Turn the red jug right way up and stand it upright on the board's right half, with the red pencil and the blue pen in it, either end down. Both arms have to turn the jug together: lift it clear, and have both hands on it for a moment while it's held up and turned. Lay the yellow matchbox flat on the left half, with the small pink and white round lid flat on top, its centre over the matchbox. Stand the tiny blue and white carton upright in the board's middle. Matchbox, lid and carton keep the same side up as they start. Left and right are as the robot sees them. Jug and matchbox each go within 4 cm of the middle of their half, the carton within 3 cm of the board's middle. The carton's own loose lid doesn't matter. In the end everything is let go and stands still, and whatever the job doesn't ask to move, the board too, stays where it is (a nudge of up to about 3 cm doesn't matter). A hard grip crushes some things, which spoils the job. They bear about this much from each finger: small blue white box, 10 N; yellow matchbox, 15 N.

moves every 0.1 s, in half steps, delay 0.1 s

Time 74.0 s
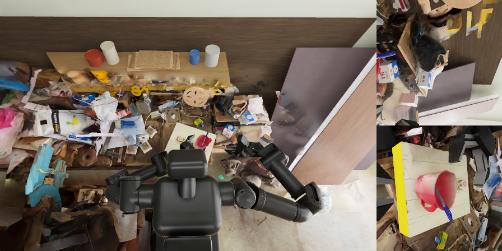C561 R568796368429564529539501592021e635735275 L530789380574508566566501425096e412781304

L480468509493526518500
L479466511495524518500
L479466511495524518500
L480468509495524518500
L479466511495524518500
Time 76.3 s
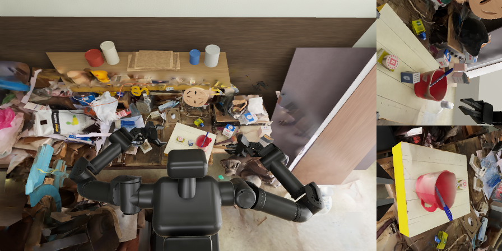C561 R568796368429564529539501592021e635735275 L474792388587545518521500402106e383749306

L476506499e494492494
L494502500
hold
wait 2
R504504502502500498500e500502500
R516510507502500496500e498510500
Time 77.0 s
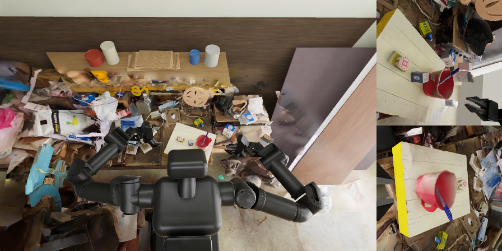C561 R568796368429564529539501592021e635735275 L469793388587547518520500402106e381747305

R533520516502500492500e494522500
R547528524505500488500e492534502
R555536529503498486500e488542505
R557544531501498484500e485550513
R556550535501498484500e481556519
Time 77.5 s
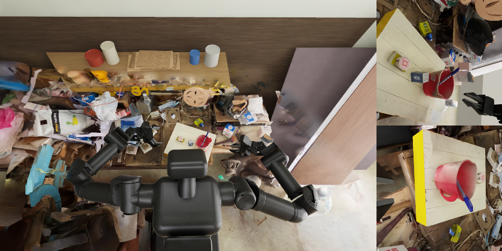C561 R579804372436571529536495593021e632743276 L469793388587547518520500402106e381747305

R550556534499494484500e479560529
R542560536497492482500e474560541
R530558540495490480500e471558551
R520554541491490480500e471554559
R512548543491488480500e469546567
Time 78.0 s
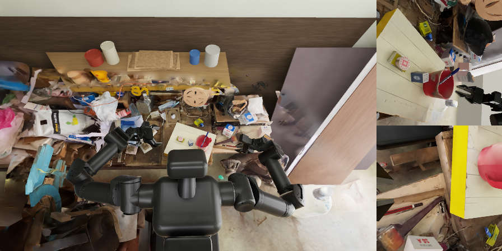C561 R592821379449584520528494596021e626757284 L469793388587547518520500402106e381747305

R508540544491486480500e471536569
R502530542491486480500e471528569
R500520542491488480500e473520563
R498512536493490484500e477512555
R499504528495494488500e484506541
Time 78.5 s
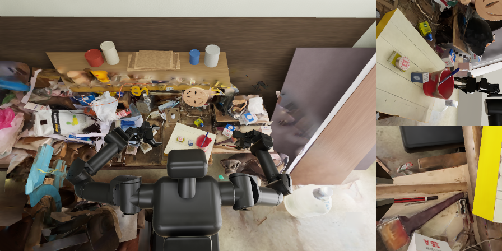C561 R594831388465593506515499599021e619765299 L469793388587547518520500402106e381747305

R499500518498496492500e491502524
R500498510e496502510
hold
hold
hold
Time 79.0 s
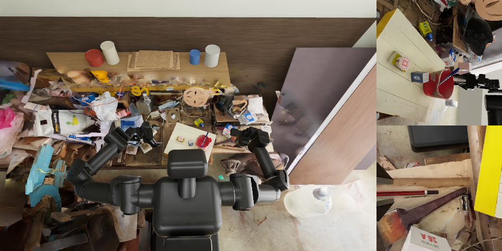C561 R594831391469595504513500599021e617767304 L469793388587547518520500402106e381747305

hold
R500510502
R496520506
R492526506
R492526508
R494526506
R492526506
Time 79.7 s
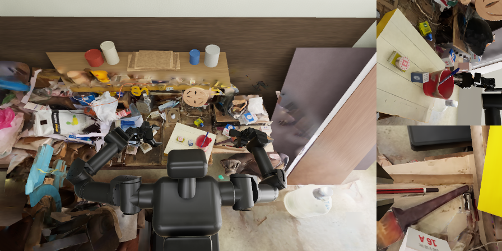C561 R593836392469595504513500599021e615768306 L469793388587547518520500402106e381747305

R492526504
R492524502
R494518500
R494514500
R496508502500500500480
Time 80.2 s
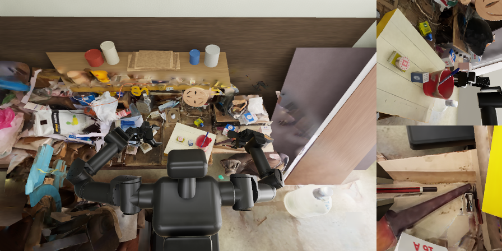C561 R591842393469595504513500599021e613770307 L469793388587547518520500402106e381747305

R498506500500500500480
R500504500500500500490
R500502500500500500494
R500494498500500500494
R500484498500500500494
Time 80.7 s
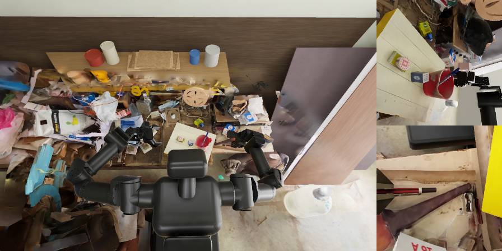C561 R591842393469595504513500599007e613770307 L469793388587547518520500402106e381747305

R500476498500500502494
R500472498500502504494
R498474494503504512494
R494476490505504518494
R497480486505504520494
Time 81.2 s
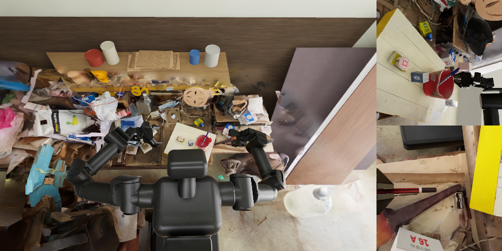C561 R590836393463593506515499599007e614769305 L469793388587547518520500402106e381747305

R495480486507506524494
R497480486509508526494
R495482484509508528494
R493484482507506530494
R495486482507508530494
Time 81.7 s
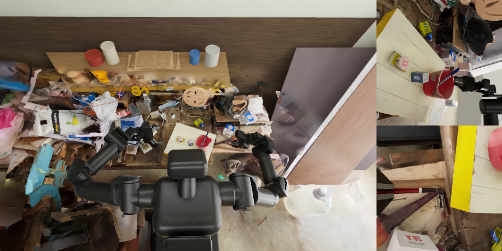C561 R587830390442580515520496598007e616770297 L469793388587547518520500402106e381747305

R495484484507508530494
R493484482507508530494
R493484482509508528494
R493484482509508528494
R499492488503504518494
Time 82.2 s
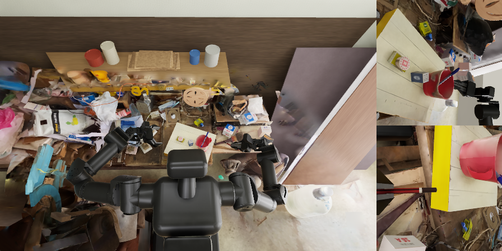C561 R585825386425562524527495596007e613773291 L469793388587547518520500402106e381747305

R502500494
hold
hold
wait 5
R494492506502502500494e502498498
R475468519508504504494e504496494
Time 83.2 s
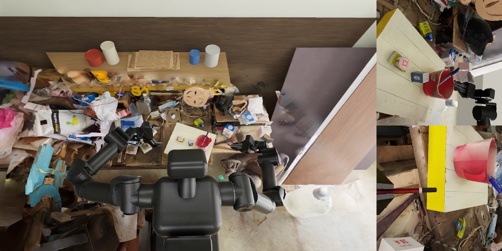C561 R585824385421555526529496596007e612774289 L469793388587547518520500402106e381747305

R450438532515506511494e510492492
R424410536521506517494e514486491
R402392529521504523494e517484489
R385382512517504527494e519482487
R374380494511504529494e521480485
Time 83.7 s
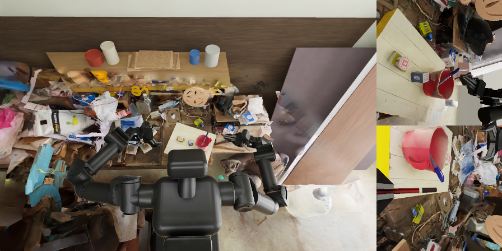C561 R567801394416536540537486592007e615772287 L469793388587547518520500402106e381747305

R369386472505500528494e521478487
R374400454499498526494e519480489
R385416442495496524494e517480489
R403434439491494520494e514484493
R429456446491494514494e510488494
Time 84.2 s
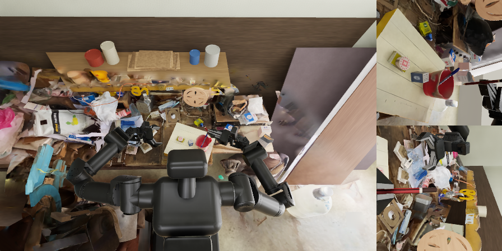C561 R536773386410513542542495591007e620767284 L469793388587547518520500402106e381747305

R458476466496496506494e506492496
R483496485e504496498
R496502496
R498504498
hold
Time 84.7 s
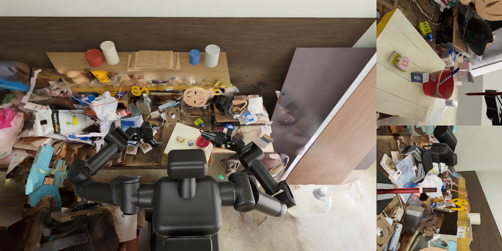C561 R529768381409510539540499592007e621765284 L469793388587547518520500402106e381747305

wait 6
R500510500
R500520500
R502528500
R500528500
R500528500
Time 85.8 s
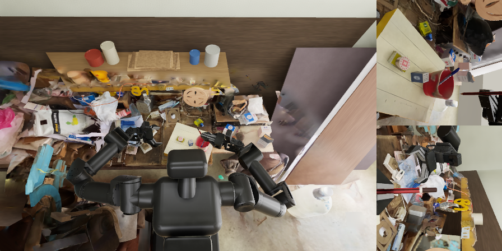C561 R528772381409511540540499592007e620766283 L469793388587547518520500402106e381747305

R500526500
R500528500
R500528500
R500528500
R500528500
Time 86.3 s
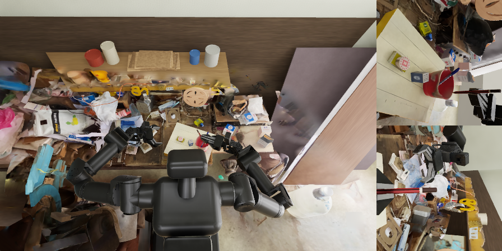C561 R528779381409511540540499592007e618769282 L469793388587547518520500402106e381747305

R500528500
R500526500
R500526502
R500526502
R500526502
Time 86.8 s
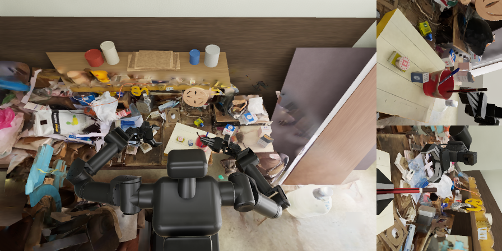C561 R528786380409511540540499592007e616771281 L469793388587547517520500402106e381747305

R500526502
R500524502
R500524502
R500520502
R500516500
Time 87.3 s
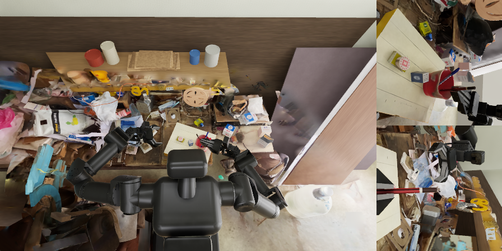C561 R529793380409511540540500592007e613774281 L469793388587547517520500402106e381747305

R500512500
R500510502
R500506502500500502520
R500500502500500502520
R498500502500500500515
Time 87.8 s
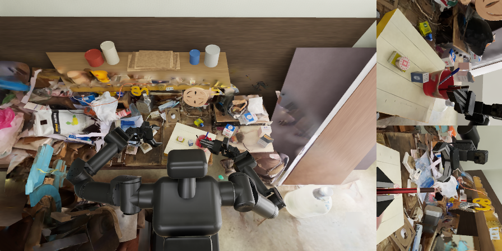C561 R529796380409511540540500592016e612775281 L469793388587547517520500402106e381747305

hold
R504490498
R512484497
R516482495
R516482493
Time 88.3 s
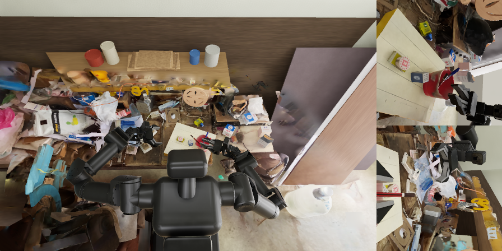C561 R529794380409510540540500592025e613774281 L469793388587547517520500402106e381747305

R516482493
R516484495
R516482495500500500540
R516482493500500500540
R508490494500500500540
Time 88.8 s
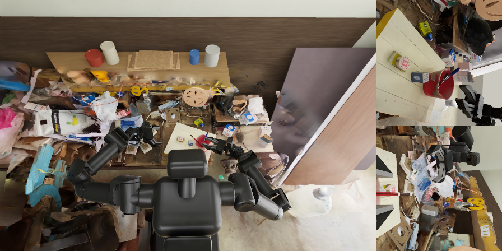C561 R534789378409510540540500592047e616770279 L469793388587547517520500402106e381747305

R502498498498500500540
R500500500498500500539
R502500500500500500525
R502498500500500500511
hold
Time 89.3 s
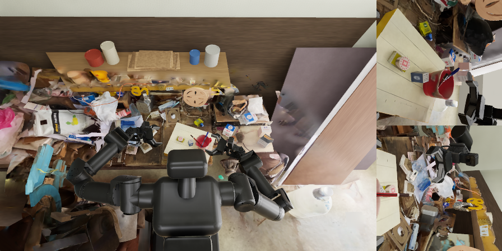C561 R534788378409511540540500592106e617769278 L469793388587547517520500402106e381747305

hold
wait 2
R541512522498502494500e502498502
R637530563495510480500e509492512
R718526591491518474500e515486517
R693504571491518482500e513488517
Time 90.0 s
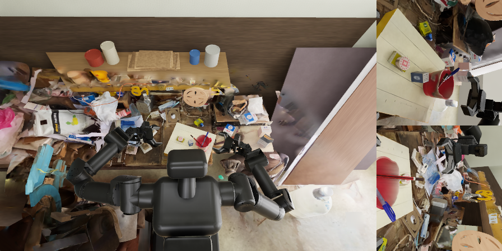C561 R552793385411520541542500591107e618768279 L469793388587547517520500402106e381747305

R592492535498510494500e506494508
R522494509
hold
hold
hold
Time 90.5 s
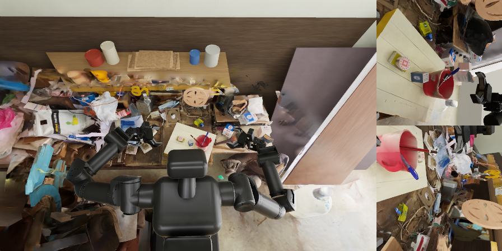C561 R570793391415526546548500588107e620766281 L469793388587547517520500402106e381747305

hold
hold
hold
hold
hold
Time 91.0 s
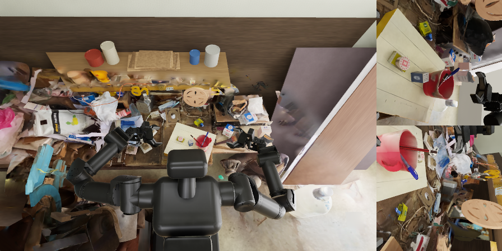C561 R570792391415525546548500588107e620766281 L469793388587547517520500402106e381747305

hold
hold
hold
hold
hold
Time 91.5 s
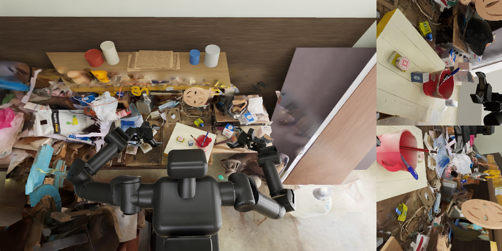C561 R570792391415525546548500588107e620766281 L469793388587547517520500402106e381747305

done
